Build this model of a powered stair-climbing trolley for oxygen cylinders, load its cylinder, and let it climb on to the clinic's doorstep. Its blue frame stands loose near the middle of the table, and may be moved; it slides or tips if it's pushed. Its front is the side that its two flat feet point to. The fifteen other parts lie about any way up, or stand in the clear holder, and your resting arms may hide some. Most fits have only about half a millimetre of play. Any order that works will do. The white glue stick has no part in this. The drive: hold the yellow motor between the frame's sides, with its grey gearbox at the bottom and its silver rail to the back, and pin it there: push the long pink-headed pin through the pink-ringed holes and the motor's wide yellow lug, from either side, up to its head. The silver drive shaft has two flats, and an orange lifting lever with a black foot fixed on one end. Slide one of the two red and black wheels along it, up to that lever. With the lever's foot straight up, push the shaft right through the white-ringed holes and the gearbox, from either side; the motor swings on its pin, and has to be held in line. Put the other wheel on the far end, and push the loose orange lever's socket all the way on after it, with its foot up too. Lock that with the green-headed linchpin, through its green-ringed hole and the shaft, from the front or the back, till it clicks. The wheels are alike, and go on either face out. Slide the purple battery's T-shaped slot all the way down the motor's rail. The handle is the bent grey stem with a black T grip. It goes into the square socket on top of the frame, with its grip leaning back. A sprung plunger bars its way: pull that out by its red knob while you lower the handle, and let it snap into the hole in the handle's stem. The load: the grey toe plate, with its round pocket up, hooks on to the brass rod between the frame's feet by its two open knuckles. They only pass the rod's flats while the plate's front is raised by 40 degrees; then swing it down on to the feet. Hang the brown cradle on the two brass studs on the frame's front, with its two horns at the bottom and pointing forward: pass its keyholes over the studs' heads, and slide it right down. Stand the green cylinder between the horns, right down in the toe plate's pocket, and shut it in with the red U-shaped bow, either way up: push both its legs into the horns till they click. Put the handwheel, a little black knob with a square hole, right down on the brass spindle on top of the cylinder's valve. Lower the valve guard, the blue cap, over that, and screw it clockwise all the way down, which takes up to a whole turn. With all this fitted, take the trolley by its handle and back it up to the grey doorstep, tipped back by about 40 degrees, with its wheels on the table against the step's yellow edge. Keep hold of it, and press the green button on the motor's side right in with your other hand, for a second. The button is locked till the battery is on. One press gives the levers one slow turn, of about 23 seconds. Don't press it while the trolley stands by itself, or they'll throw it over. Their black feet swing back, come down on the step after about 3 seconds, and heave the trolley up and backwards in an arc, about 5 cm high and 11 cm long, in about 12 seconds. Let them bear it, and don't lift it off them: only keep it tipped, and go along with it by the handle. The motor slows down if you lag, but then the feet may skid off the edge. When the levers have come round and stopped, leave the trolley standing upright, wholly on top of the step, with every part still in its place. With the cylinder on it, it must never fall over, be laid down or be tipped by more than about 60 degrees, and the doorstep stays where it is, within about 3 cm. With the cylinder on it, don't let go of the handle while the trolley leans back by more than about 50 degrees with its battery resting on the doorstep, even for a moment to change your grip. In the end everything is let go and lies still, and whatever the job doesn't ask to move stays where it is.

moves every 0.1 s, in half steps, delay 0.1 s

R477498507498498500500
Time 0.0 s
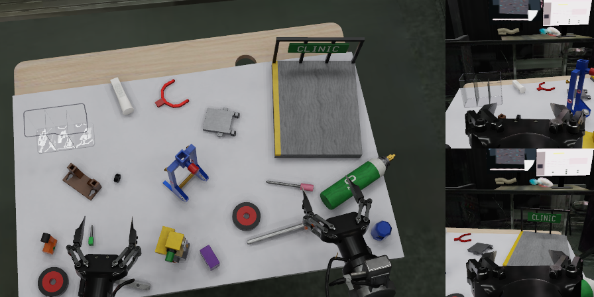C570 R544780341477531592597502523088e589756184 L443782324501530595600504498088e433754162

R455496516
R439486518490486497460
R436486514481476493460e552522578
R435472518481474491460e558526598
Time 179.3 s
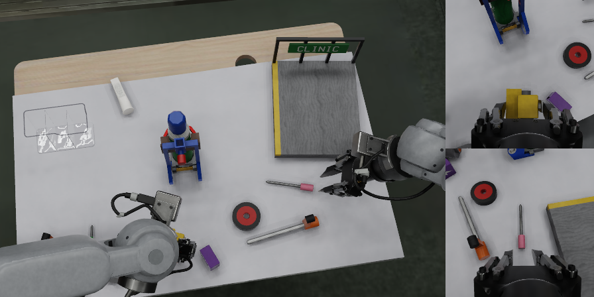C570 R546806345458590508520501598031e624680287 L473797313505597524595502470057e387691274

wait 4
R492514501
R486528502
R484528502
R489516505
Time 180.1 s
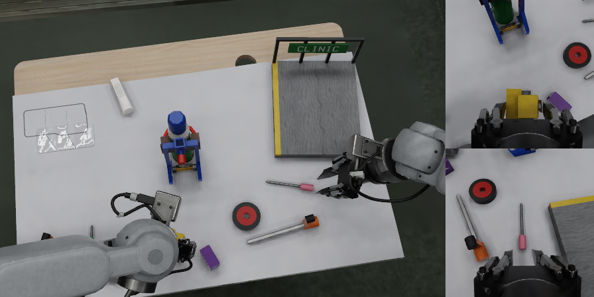C570 R545811344458591507520501598031e623681289 L473797313505597524595502470057e387691274

R489512505
R489512505
R490512503
R492510503
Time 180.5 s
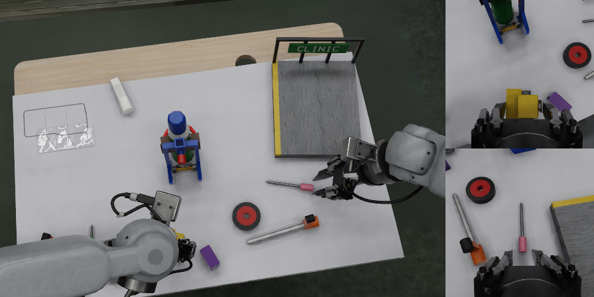C570 R543814345458591507520501598031e621683291 L473797313505597524595502470057e387691274

R492510503
R489510505
R492508503
R494502503500500502470
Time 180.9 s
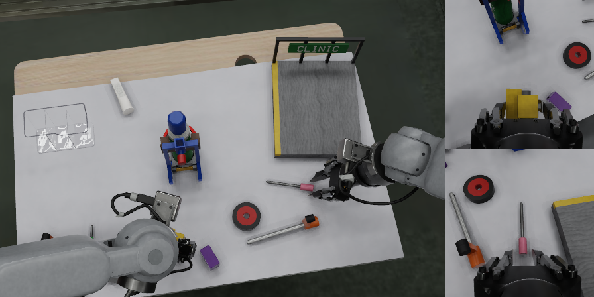C570 R542816345458591507520501598031e620684293 L473797313505597524595502470057e387691274

R498498502500500500470
R498498500500500500481
R498498500500500500488
R498498502500500500488
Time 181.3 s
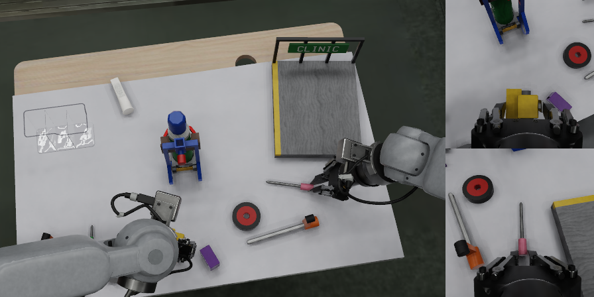C570 R542816345458591507520501598013e619684293 L473797313505597524595502470057e387691274

R496498501500500500488
R496498499
R498498500e505506495
hold
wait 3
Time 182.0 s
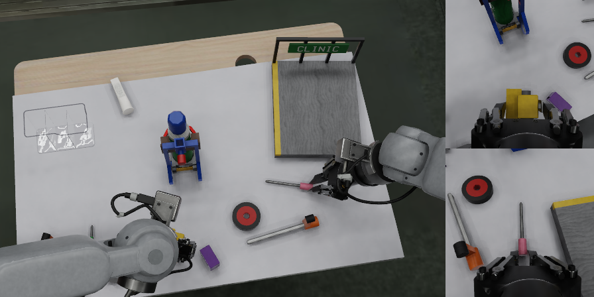C570 R542816345458591507520501598013e620684293 L473797313505597524595502470057e386691273

R490482503 L498490502500508502490
R483464508 L495478505500514502490
R463458519512488504490 L488478517502524500490
R452464524522478503490 L482484526502532498490
R445468523522476503490 L474490527500532500490e487458478
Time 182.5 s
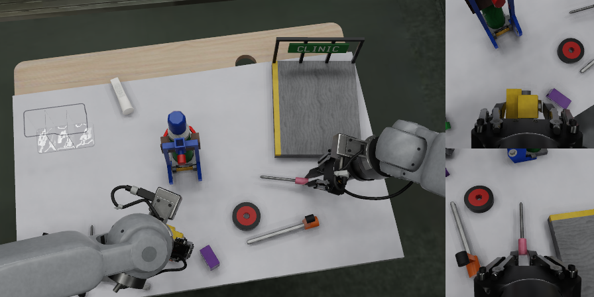C570 R537810348457590511512494599013e619682293 L471794315510597522588502453057e385688271

R436464528520476503490 L472490529502530500490e494448487
R452472524514484502490 L475490525504520503490
R452472524512488504490e489504511 L475492523502518502490
R450472530512488502490e486506514 L477492521500524500490e518422504
